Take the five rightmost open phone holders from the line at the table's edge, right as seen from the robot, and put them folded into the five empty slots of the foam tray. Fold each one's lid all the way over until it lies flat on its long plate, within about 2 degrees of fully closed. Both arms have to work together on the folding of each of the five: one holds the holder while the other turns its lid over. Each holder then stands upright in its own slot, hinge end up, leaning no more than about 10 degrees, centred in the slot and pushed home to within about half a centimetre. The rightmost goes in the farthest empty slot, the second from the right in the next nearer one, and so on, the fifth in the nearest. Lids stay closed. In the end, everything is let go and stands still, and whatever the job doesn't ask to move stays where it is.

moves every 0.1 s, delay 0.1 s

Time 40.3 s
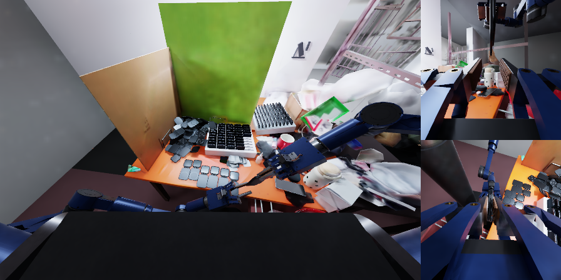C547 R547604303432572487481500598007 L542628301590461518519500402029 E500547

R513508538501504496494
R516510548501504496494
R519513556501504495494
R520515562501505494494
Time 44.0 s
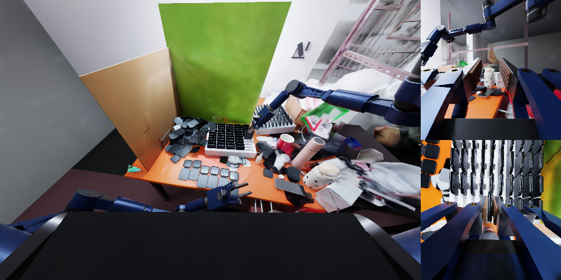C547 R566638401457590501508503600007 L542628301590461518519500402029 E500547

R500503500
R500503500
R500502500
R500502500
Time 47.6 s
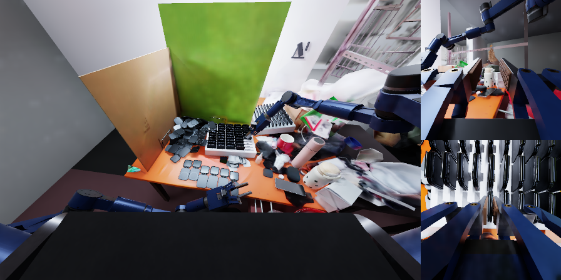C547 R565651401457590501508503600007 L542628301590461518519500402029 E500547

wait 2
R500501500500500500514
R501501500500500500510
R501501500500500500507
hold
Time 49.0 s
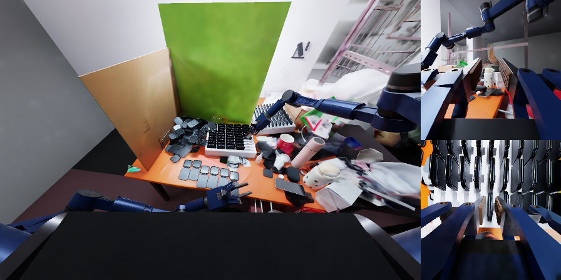C547 R565647401457590500508504600016 L542628301590461518519500402030 E500547

R499463484500500500484
R497461468500500500484
R500476480501500500494
R502493498
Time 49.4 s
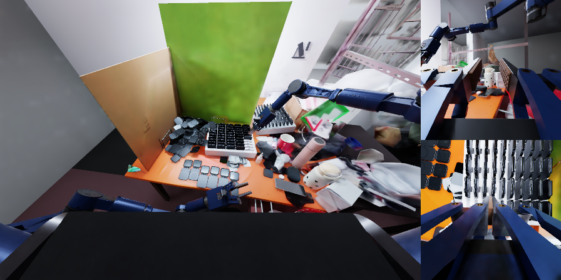C547 R565633393457590501508503600000 L542628301590461517519500402030 E500547

hold
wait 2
L499501500
L499504500496501501500
L499508500491503501500
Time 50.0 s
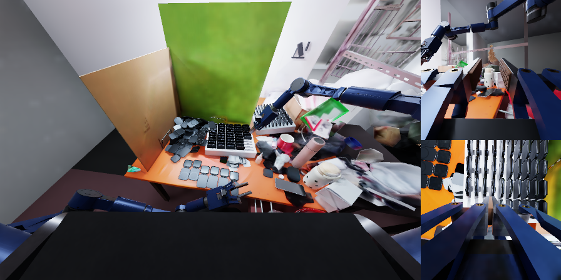C547 R565632393457590501508503600000 L542628301591462518518498402030 E500547

L497512499487504500500
L496516499484504501500
L496519499481504501500
L494522498478505501500
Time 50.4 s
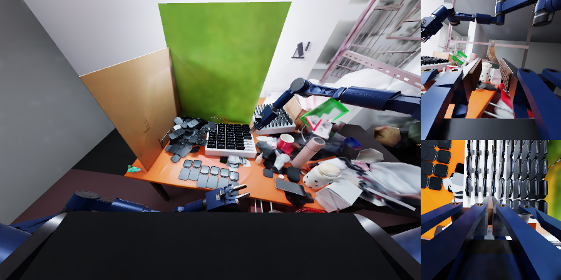C547 R565632393457590501508503600000 L540634300592467521512473404030 E500547

L494524497475505501500
L493525497474505501500
L492526495473505501500
L491527494472504500500
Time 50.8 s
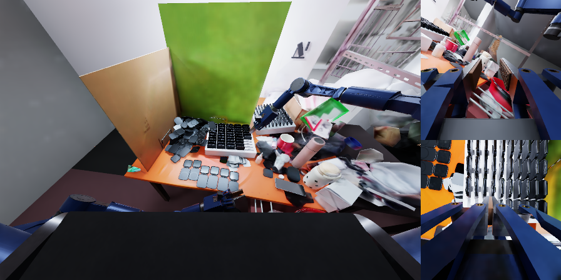C547 R565632393457590501508503600000 L538646299595478524505437423030 E500547

L491526493472503500500
L491526493472503500500
L490525493473502500500
L491524492475501500500
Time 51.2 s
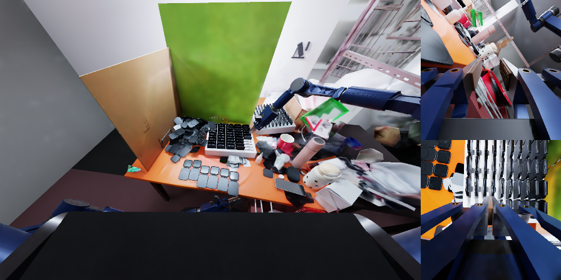C547 R565632393457590501508503600000 L534657296596489527502410457030 E500547

L492521491476501499500
L492519492479501499500
L493516493482500500500
L494513494485500500500
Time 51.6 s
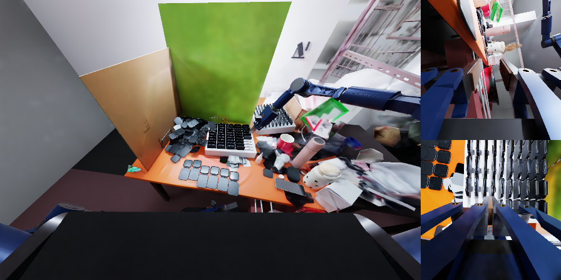C547 R565632393457590501508503600000 L531666292596497528500401489030 E500547

L495509495489500499500
L497506497495500500500
L499502499
hold
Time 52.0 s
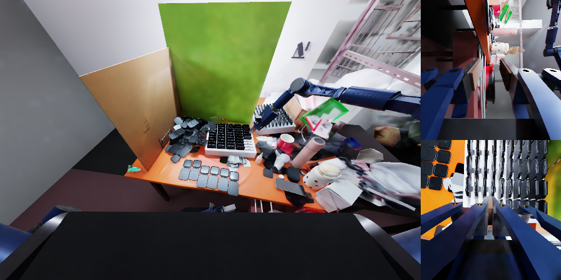C547 R565632393457590501508503600000 L530668291596499528500400500030 E500547

hold
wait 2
R500502498
R501506494500501498500
R503512488499502496500
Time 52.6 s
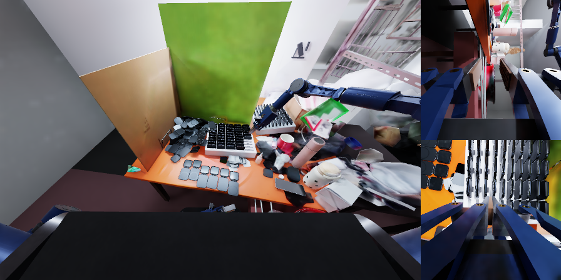C547 R565634391458591501509503600000 L530668291596500528500400500030 E500547

R503517482500502495500
R502520476501502494500
R501521472501502494500
R500521468502502495500
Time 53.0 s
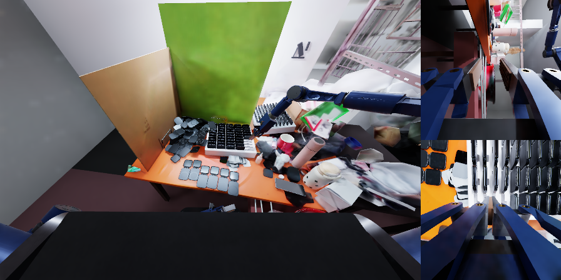C547 R565642382466594503513501599000 L530668291596500528500400500030 E500547

R498519464503501496500
R495516461504501497500
R491512459505501499500
R487508456505499501500
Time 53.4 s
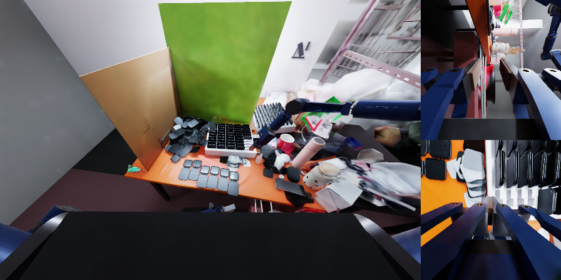C547 R563649365470595510516494599000 L530668291596500528500400500030 E500547

R484504456504499502500
R482500454503499504500
R481497456503499505500
R483496462502499504500
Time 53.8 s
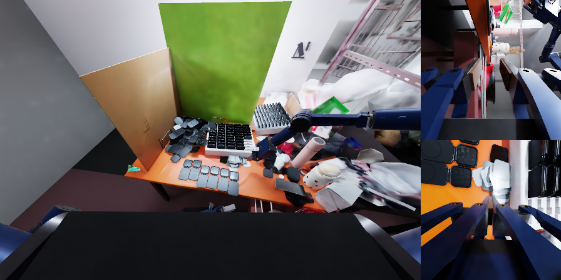C547 R555650346465592516516489598000 L530668291596500528500400500030 E500547

R485495467502499504500
R488495474501499504500
R494497485
R498499495
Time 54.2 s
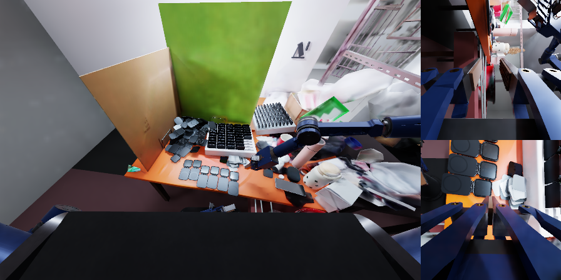C547 R550648335460590516515489598000 L530668291596500528500400500030 E500547

hold
hold
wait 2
R497504500
R490516499
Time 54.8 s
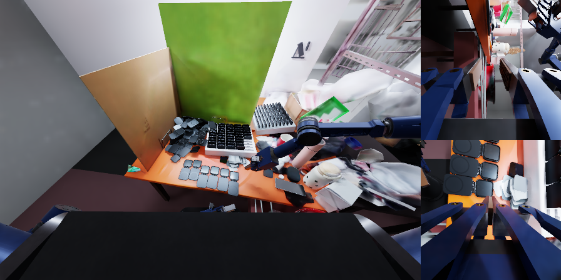C547 R550648335460590517515488598000 L530668291596500528500400500030 E500547

R480528497500502499500
R471534494
R465533491500501500500
R467528490500501501500
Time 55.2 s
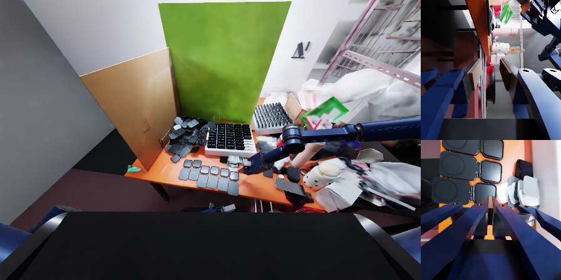C547 R539661334462590519519488597000 L530668291596500528500400500030 E500547

R477517492
R491506496
R498501498
hold
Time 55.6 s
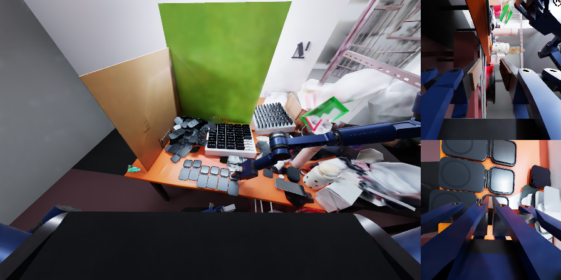C547 R533666332461590518519488598000 L530668291596500528500400500030 E500547

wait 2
R500501500
R500502500
R500502500
R500502499
R501502499
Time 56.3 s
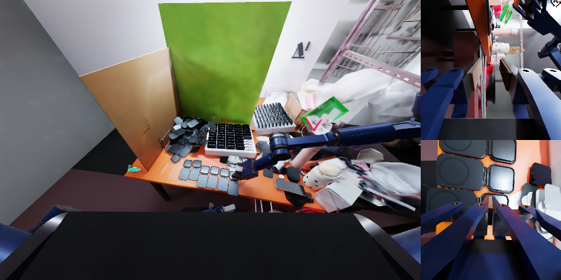C547 R534667332461590519519488597000 L530668291596500528500400500030 E500547

R500502499
R500502500
hold
R500502500
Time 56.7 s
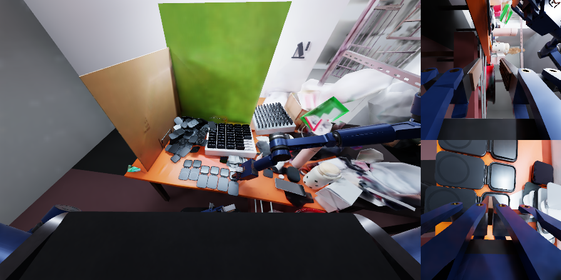C547 R534667332461590519519488597000 L530668291596500528500400500030 E500547

R500500500
R500500500
hold
R500499500
R500498500
hold
R501501496
R501502493
R500500493
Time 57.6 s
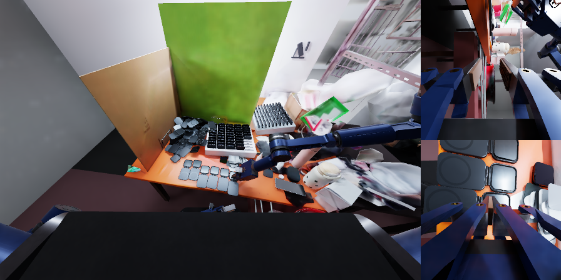C547 R533667331461590519519487597000 L530668291596500528500400500030 E500547

R499500493
R499500494
R500500493
R500500493
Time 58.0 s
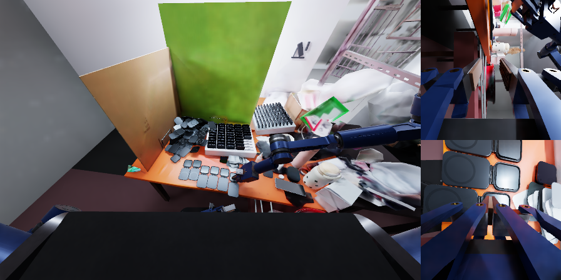C547 R534667328461590519519487597000 L530668291596500528500400500030 E500547

R499500494
R499500494
R499500493
R499500493
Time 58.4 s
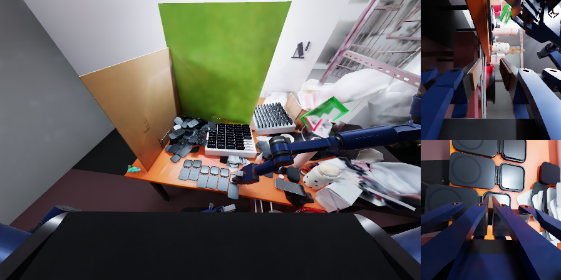C547 R533667326461590519519487597000 L530668291596500528500400500030 E500547

R499500493
R499500493
R499500493
R499500493
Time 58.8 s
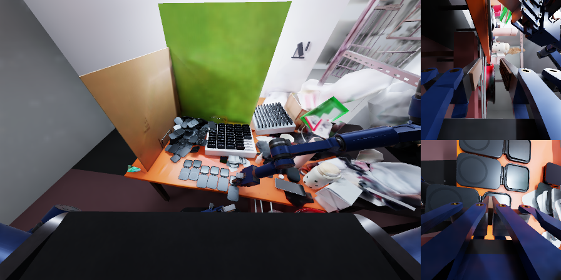C547 R533667323461590519519487597000 L530668291596500528500400500030 E500547

R499500494
R500494497
R500488499
R513478506
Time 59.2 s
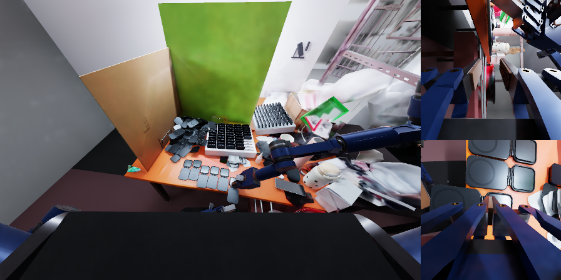C547 R533665320461590518519489597000 L530668291596500528500400500030 E500547

R526471512500498500500
R532470516
R532470516501500500500
R532470515501499501500
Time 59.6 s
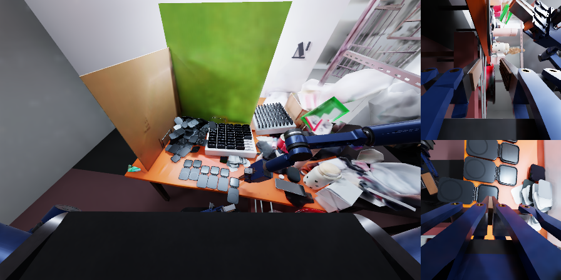C547 R545653325461590517516488598000 L530668291596500528500400500030 E500547

R532470515500499501500
R520483511
R505496504
hold
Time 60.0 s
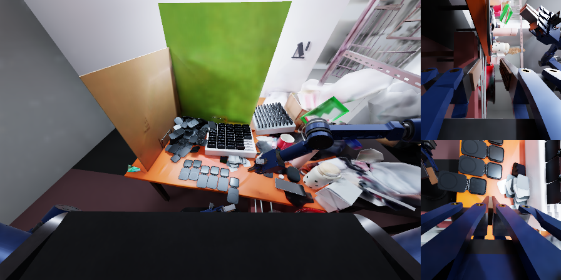C547 R553645329460590517515488598000 L530668291596500528500400500030 E500547

hold
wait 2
R497494500500499501538 L502500505
R494489500499497502538 L504500509
R496492500499498501531 L503500506500499500500
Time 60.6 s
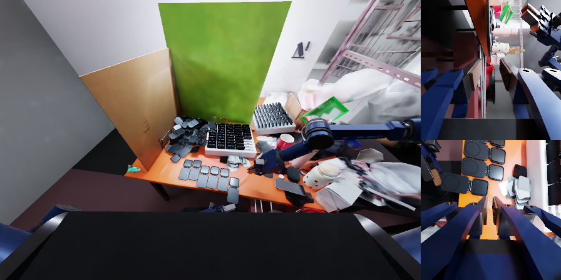C547 R551643328458589515512490599027 L530668292596500528500400500030 E500547

R497492500499499502511 L503500506
R495489500499497503500 L504500509
R497493500 L502499506
R496492500500498502500 L503499506500499500500
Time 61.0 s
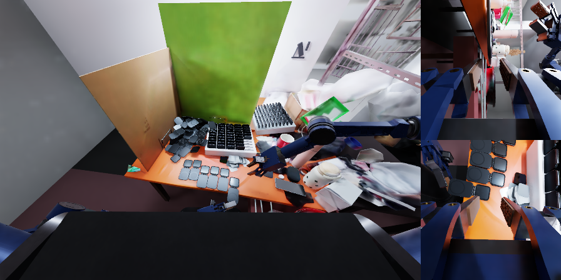C547 R550639328455588512510491599037 L531669295596500529500400500030 E500547

R494489500499497503500 L504500509
R497493500 L503499506
R497492500500498501500 L501500502500499500471
R494488500499497502500 L500500500500499500471
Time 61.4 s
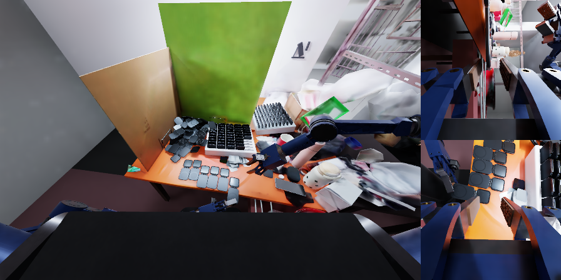C547 R547635327452587510506492599037 L532668298595500530500400500018 E500547

R496492500 L500499500500500500483
R497493500500498502500
R494489500499497503500
R496493500
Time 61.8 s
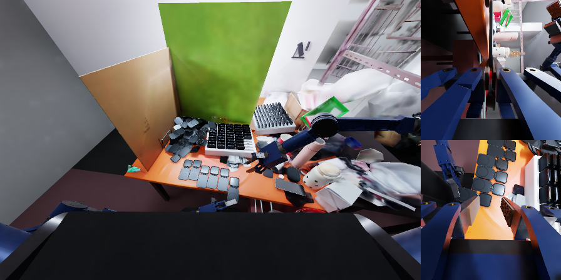C547 R545631327448585507503494600037 L532668298595500531500400500003 E500547

R497492500500498501500
R495488499499497502500
R496492500
R496492501500498502500 L502495500
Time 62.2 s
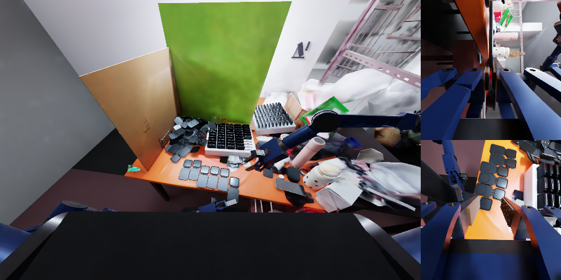C547 R544628327447584504501495600037 L532668298595500531500400500003 E500547

R494488500499497503500 L503490499
R494487499499497503500 L501488501508499501498
R494487500499496503500 L499489503516499502498
R494487500499497503500 L499489503517499502498
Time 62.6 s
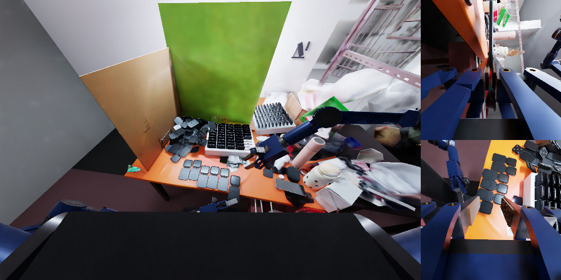C547 R541622327443582500495497600037 L533664298595498531502401488003 E500547

R493487500499497503500 L499489503518499502498
R493487499499496503500 L499489503518499502498
R493487499499497503500 L499489504518499503498
R494487500499497503500 L499489504518499503498
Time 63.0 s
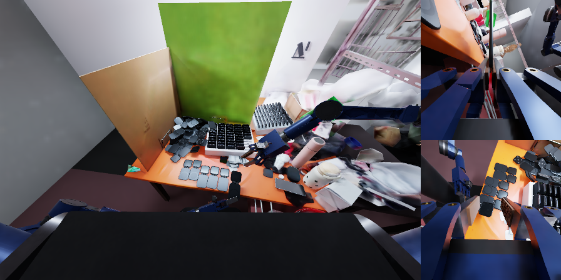C547 R539617327439579496491498600037 L532659300595493532506408461003 E500547

R494487500499496503500 L499488503517500502498
R494487500499497503500 L499489503517500502498
R493487500499497503500 L499489503518499502498
R493486499499497502500 L499489503518499503498
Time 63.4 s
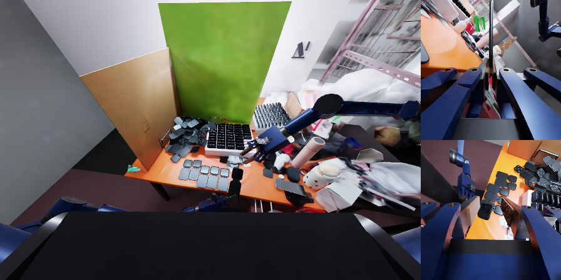C547 R536611327436576491486499599037 L532654301595487530510423437003 E500547

R493486499499497502500 L498489503518499503498
R493487500499496503500 L498489503518499502498
R494487500499496503500 L499489503518499502498
R496493500 L499489503517499502498
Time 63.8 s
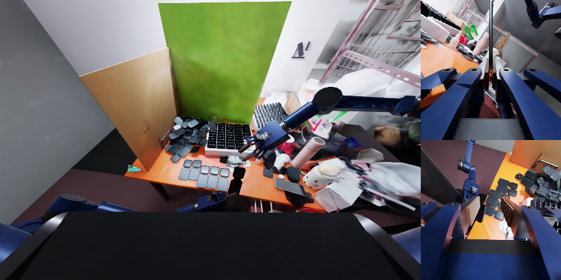C547 R533605326433573486481501598037 L531649302595483527514444418003 E500547

R499498500 L499489504517499503498
L499489504518499503498
L499488503518499502498
L499488503518499502498
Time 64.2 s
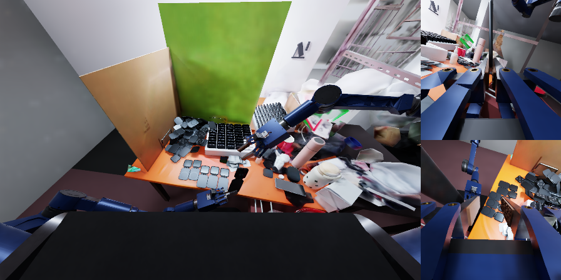C547 R533605326433573486480501598037 L531644304595480524517470406003 E500547

L499489503518499502498
R499504495 L499491503515500502498
R499508490 L499492502512500502498
R500509489 L499492502512499502498
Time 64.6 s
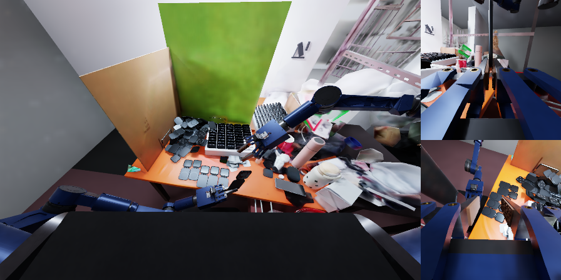C547 R532606324433573486480500598037 L530640305595478520519494402003 E500547

R500505494 L499496501506500501498
R501504493 L500499501
R501505489
R501505487
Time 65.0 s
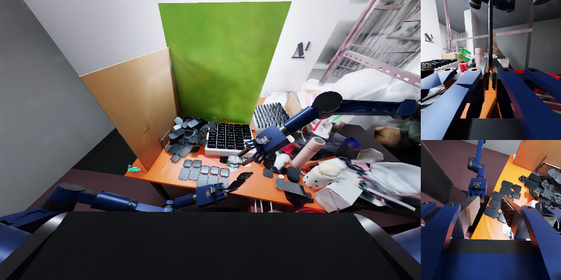C547 R532608320433573486479500598037 L530638305596477519519499402003 E500547

R501505487
R501504489
R501504489
R502504488
